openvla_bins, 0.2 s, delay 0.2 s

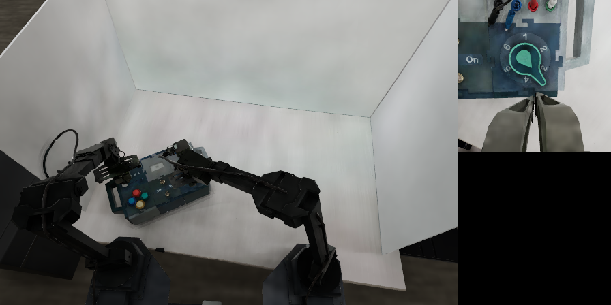R -118 101 928, -2 36 93, 90 -39 17, 0. L -375 104 958, 0 52 85, -90 37 -22, 0. Camera 995, 1 -51 -86

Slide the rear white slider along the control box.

128 128 128 128 129 129 0 114 119 135 127 128 127 0
